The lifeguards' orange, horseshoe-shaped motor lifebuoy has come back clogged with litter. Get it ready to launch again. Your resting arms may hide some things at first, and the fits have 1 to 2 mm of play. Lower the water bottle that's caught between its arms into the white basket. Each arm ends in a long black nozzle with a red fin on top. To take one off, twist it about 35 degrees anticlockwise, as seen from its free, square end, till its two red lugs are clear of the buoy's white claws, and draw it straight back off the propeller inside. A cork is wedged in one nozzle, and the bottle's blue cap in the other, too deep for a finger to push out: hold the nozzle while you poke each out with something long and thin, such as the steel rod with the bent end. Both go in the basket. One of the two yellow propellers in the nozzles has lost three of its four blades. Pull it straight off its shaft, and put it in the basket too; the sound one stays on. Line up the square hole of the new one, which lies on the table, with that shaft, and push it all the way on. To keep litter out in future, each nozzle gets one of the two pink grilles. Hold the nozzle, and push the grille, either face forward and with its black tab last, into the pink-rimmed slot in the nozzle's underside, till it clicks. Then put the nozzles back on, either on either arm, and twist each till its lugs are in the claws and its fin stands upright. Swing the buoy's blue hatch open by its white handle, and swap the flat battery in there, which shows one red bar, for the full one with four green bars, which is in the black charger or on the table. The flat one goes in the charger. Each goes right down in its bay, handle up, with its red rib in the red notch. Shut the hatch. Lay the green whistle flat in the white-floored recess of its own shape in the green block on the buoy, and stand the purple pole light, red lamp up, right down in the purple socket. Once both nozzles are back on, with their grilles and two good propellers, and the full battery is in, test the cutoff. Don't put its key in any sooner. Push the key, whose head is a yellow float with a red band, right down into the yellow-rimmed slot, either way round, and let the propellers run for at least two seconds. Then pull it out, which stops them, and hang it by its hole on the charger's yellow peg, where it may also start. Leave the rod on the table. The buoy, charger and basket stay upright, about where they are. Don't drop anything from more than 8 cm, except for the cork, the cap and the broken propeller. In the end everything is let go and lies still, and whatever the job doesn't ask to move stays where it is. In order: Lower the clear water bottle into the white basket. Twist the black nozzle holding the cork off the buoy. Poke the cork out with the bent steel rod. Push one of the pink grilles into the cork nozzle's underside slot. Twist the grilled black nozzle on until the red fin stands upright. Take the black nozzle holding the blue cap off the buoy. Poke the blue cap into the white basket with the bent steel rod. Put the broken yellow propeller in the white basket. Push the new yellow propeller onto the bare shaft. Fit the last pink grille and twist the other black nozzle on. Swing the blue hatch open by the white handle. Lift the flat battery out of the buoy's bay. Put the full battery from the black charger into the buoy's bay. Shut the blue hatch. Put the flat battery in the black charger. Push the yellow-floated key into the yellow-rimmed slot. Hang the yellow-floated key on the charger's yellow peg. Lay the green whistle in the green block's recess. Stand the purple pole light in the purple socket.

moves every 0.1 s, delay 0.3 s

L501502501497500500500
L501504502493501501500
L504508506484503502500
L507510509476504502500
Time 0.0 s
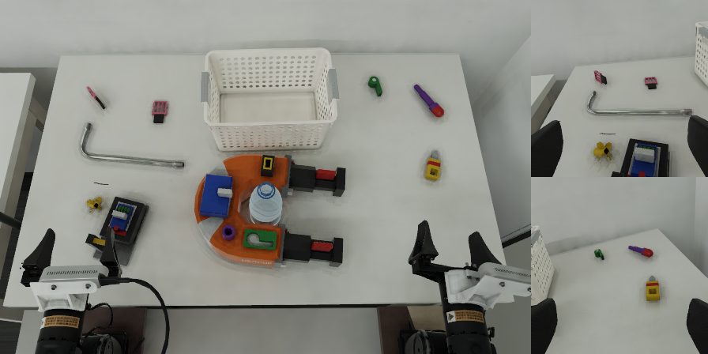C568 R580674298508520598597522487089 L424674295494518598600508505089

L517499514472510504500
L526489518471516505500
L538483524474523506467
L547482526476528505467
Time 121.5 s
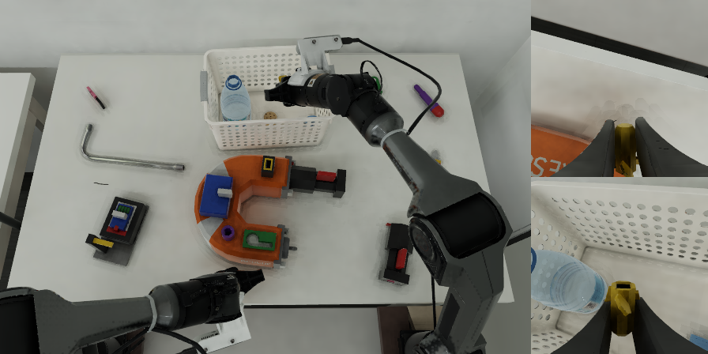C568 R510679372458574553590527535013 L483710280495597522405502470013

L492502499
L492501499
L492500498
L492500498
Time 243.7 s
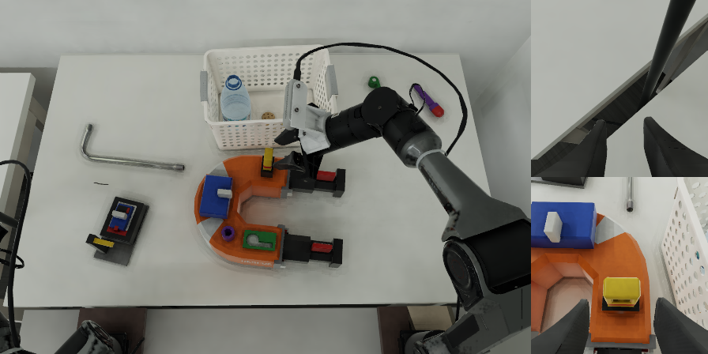C568 R506679336432573504508502600043 L380673287448574543563499578025

R491504500
R494501499
R495499499
R496499499
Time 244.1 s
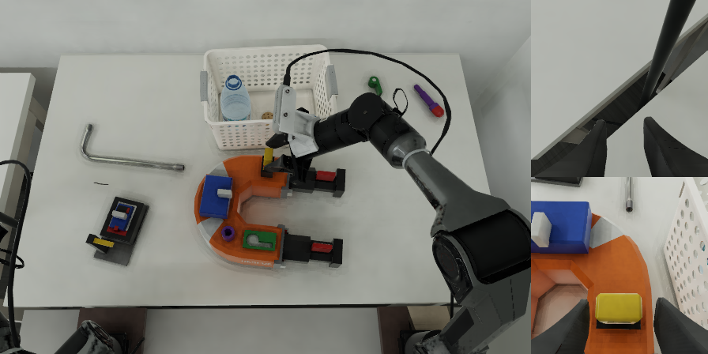C568 R503683336432573505509502600043 L380673287448574543563499578025

R496499499
R497498499
R497498499
R498498499
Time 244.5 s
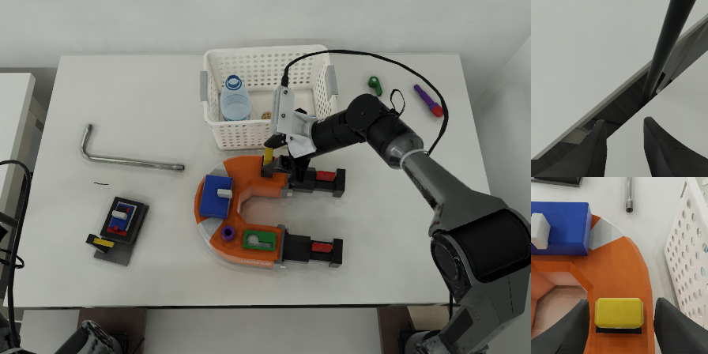C568 R502683336432573505509502600043 L380673287448574543563499578025

R498499499
R499499500
hold
hold
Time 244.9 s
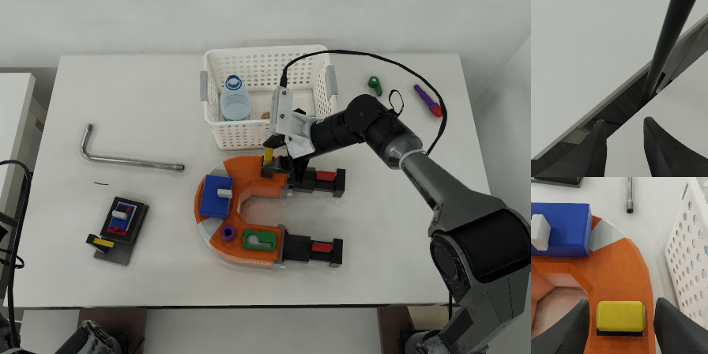C568 R502683336432573505509501600043 L380673287448574543563499578025

hold
hold
R500499500501499500469
R500499500501499500469
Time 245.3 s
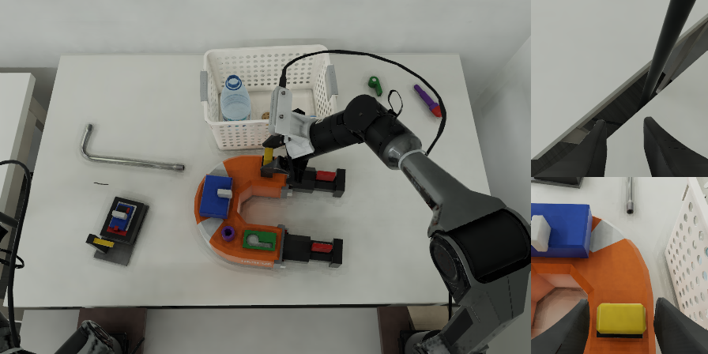C568 R502683336432573505509501600043 L380673287448574543563499578025

R500499500500500500483
R500499500500500500487
R500499500500500500487
R500499500500500500487
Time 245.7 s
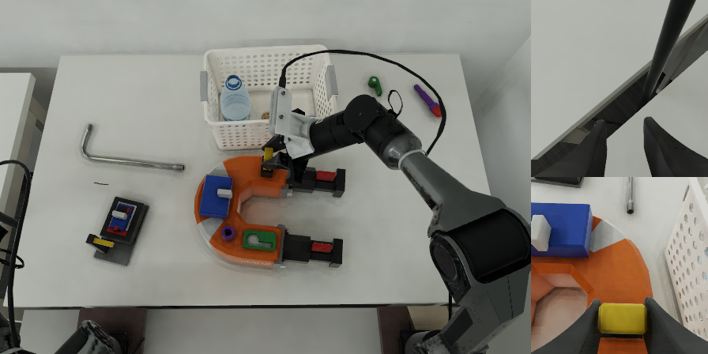C568 R501683336432573505508501600027 L380673287448574543563499578025

hold
hold
hold
hold
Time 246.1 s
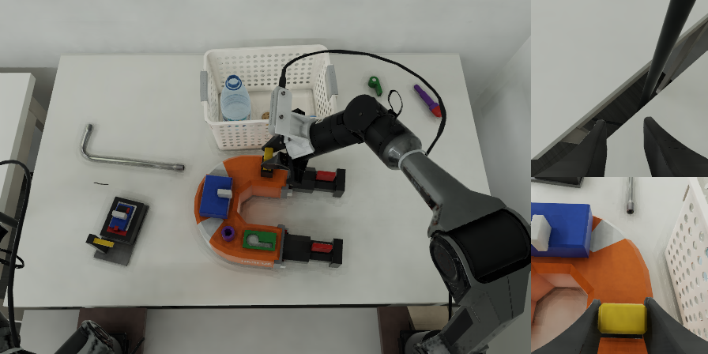C568 R501683336432573505508501600027 L380673287448574543563499578025

hold
hold
R500489500
R500479499
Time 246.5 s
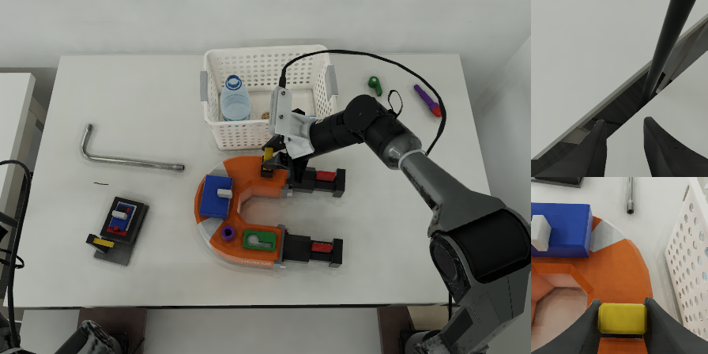C568 R501683336432573505508501600027 L380673287448574543563499578025

R500472499
R500469499
R500476499
R500484499
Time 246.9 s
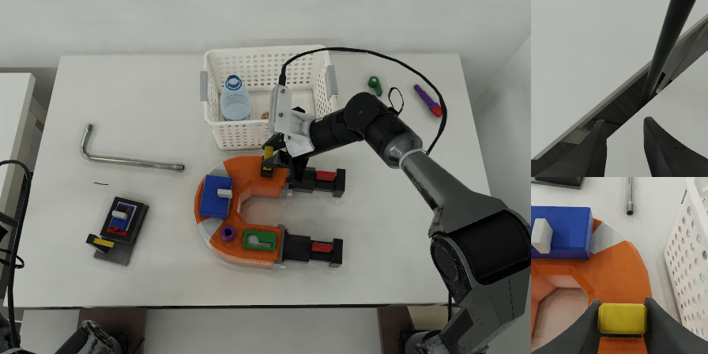C568 R501679336433574505508501600027 L380673287448574543563499578025

R500491500
R501495500
R500497501
R500497501
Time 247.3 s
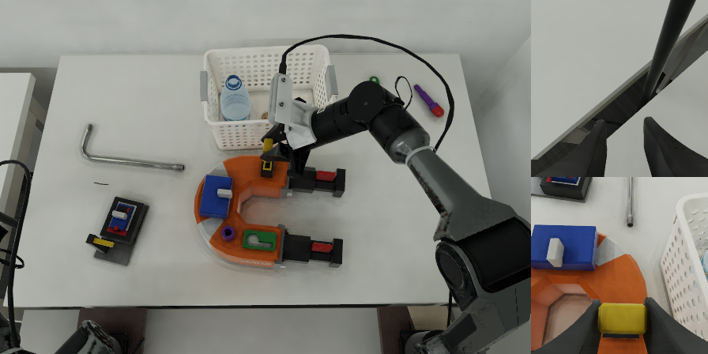C568 R501674336432574505508501600027 L380673287448574543563499578025

R500497501
R500497501
R500497501
R500498501
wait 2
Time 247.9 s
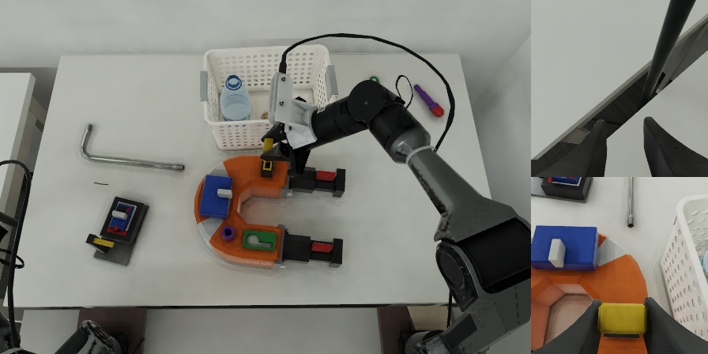C568 R501673336432574505508501600027 L380673287448574543563499578025

hold
R498494498
R495487496
R485472489500502501490
R476460482
R461456471500503501490
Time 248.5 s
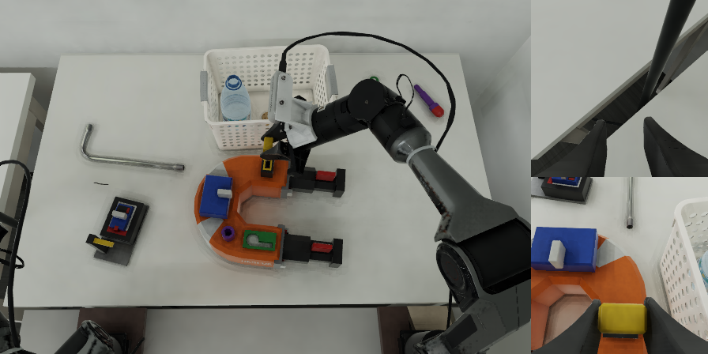C568 R501671336432574505508500600027 L380673287448574543563499578025

R450458464499504500490
R441474459499505500490
R436487459500506501490
R435505462501507501490
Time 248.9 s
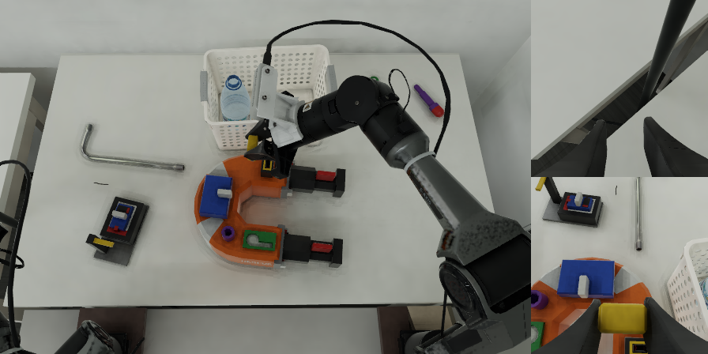C568 R490658326433574505509501600027 L380673287448574543563499578025

R434515467503507502490
R436531472503507502490
R438541476504507502490
R444551480504507503490
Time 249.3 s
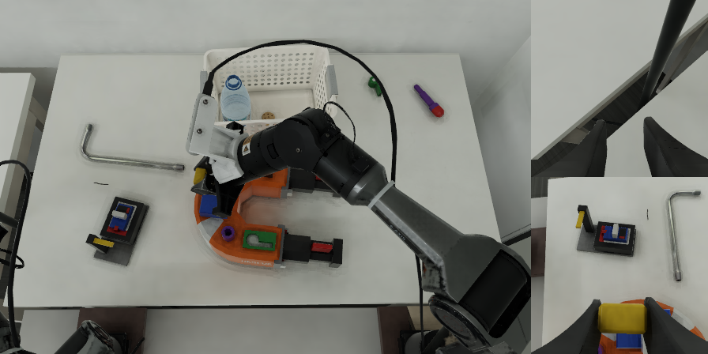C568 R470657308435575505512504599027 L380673287448574543563499578025

R448558482505507503490
R458557488505506503490
R465552493506504503490
R471541499507503504490
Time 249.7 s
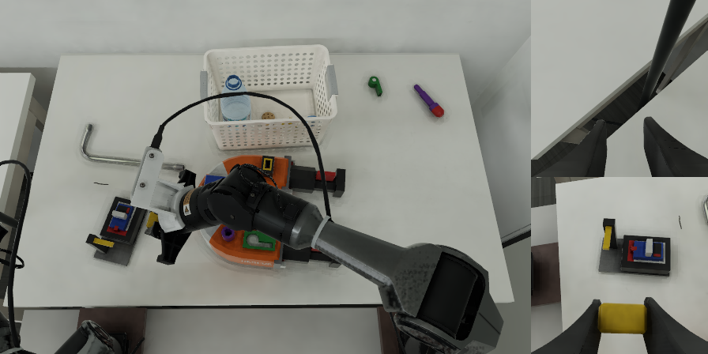C568 R452674296436577507517505598027 L380673287448574543563499578025

R473533504508502505490
R474521508508501506490
R474512511508500506490
R474499513508500506490
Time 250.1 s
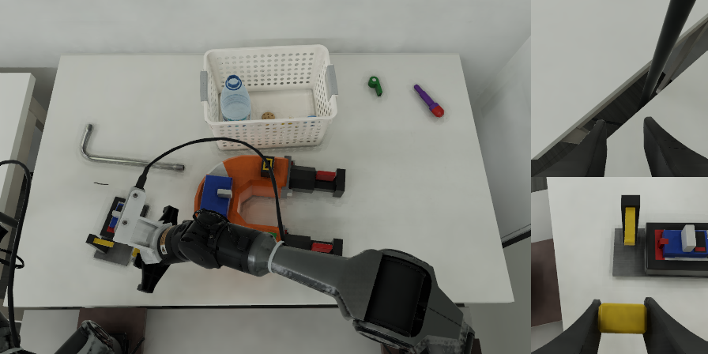C568 R444692291439579509522506597027 L380673287448574543563499578025

R474489514508500507490
R480485512508499507490
R487486509508499506490
R491487507508498505490
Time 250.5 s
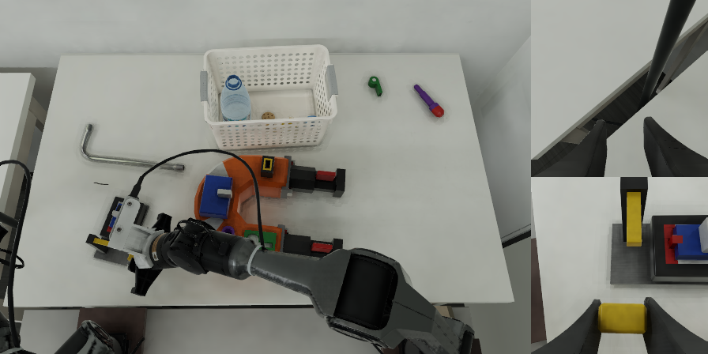C568 R439700292439579510523506597027 L380673287448574543563499578025

R492487507507498505490
R492486507507498505490
R492486507508498505490
R492487507507499505490
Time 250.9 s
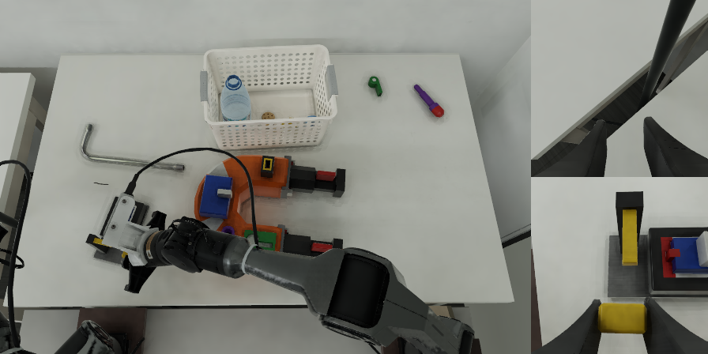C568 R438700293439578510523506597027 L380673287448574543563499578025

R494489506505500505490
R496491503503500504490
R498494502
R499496500
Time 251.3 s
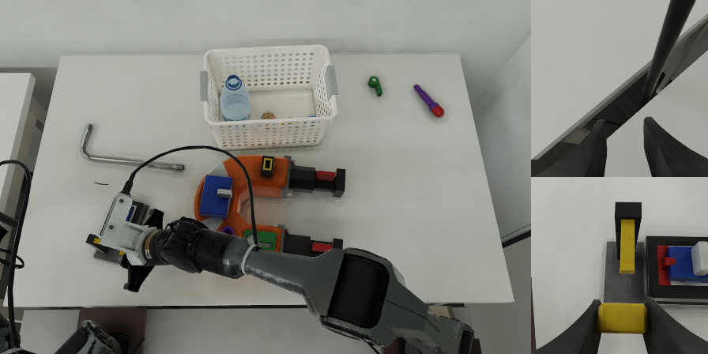C568 R436698294437576513522501598027 L380673287448574543563499578025

R500497500
hold
hold
hold
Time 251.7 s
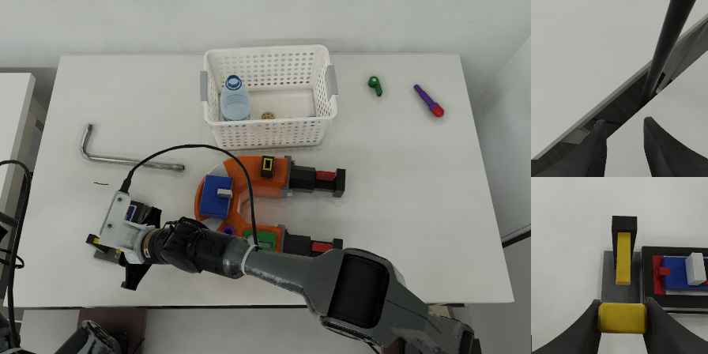C568 R435697295435575514522501598027 L380673287448574543563499578025

hold
hold
hold
hold
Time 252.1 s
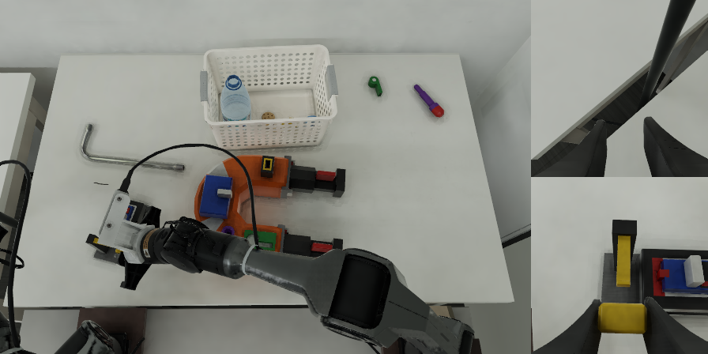C568 R435696295435574514522500598027 L380673287448574543563499578025

R498501500
R496501501
R494500502
R492501502
R495504502
R498506500
R499507500
R499506500
R496505500
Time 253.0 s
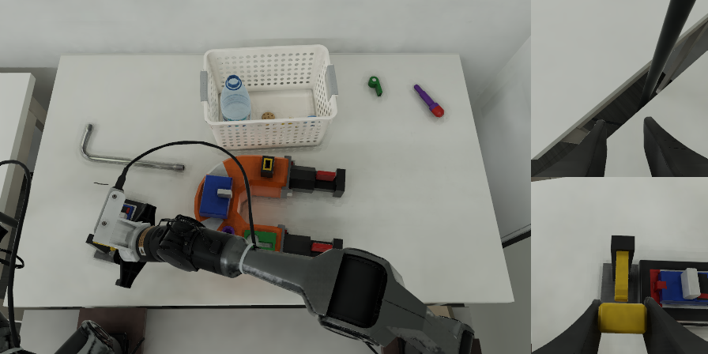C568 R433695295434573515521500598027 L380673287448574543563499578025

R494505501
R494504501
R493503501
R492503502
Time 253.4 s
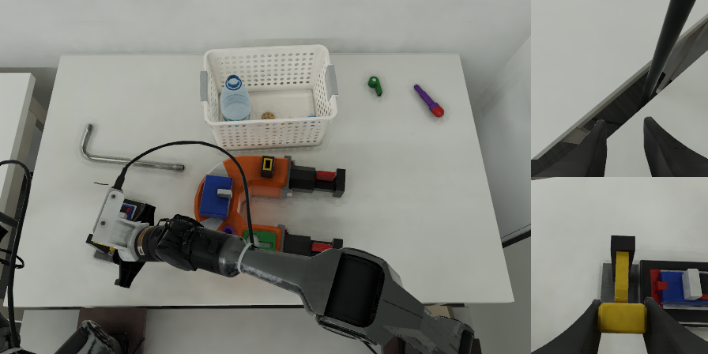C568 R432695296434574515521500598027 L380673287448574543563499578025

R492502501
R493502501
R492502501
R493502501
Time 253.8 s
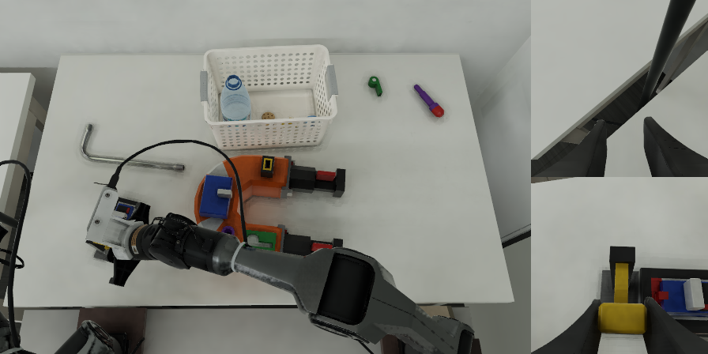C568 R430695296434574515521500598027 L380673287448574543563499578025

R493501502
R493501502
R493500501
R496500501
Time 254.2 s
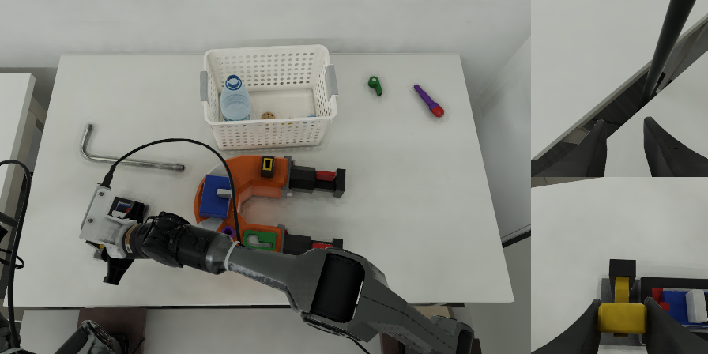C568 R427696297434574514521500598027 L380673287448574543563499578025

R498500500
hold
hold
hold
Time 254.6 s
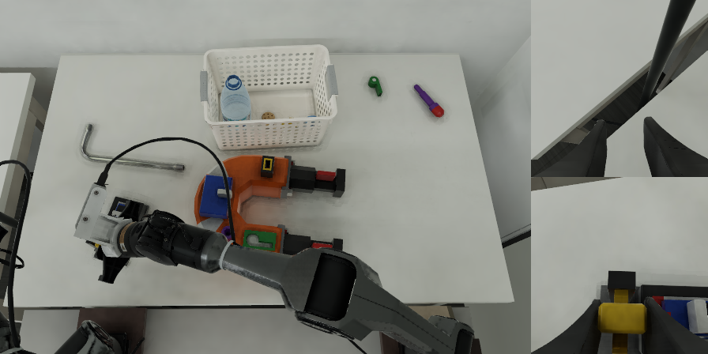C568 R426696297435574514521500598027 L380673287448574543563499578025

R500502500
R499505500
R500505500500501500520
R499503500500501500520
R499501500500500501513
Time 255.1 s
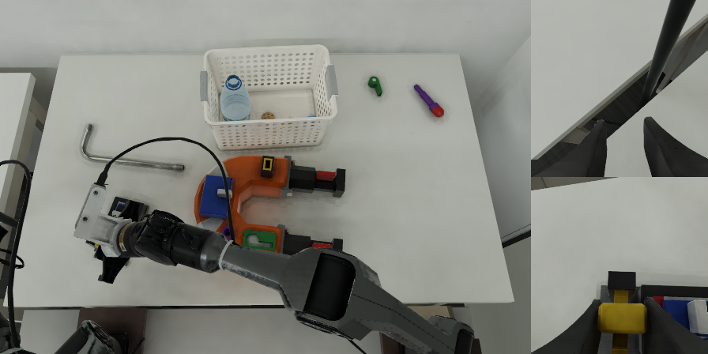C568 R426697297435575514522500598027 L380673287448574543563499578025

hold
hold
hold
hold
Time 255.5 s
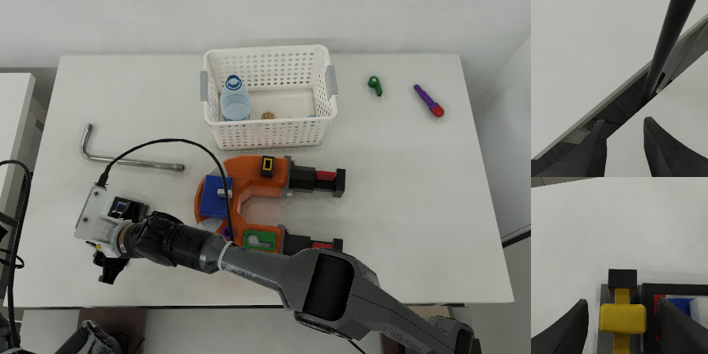C568 R426697297435575515522500598045 L380673287448574543563499578025

R501502499
R501502499
R505495498
R510489498
